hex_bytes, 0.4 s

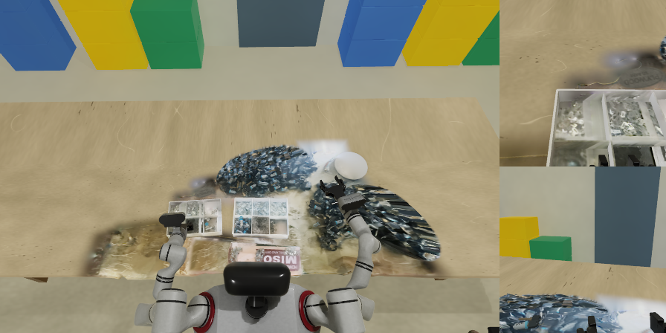R 333 1136 625, -27 25 93, 96 -3 29, 63. L -309 1267 484, -9 78 62, 100 4 8, 27. Camera 1317, -1 85 53, 100 1 0

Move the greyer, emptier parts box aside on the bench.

8008008008008008000007FE8028A280482780B97B
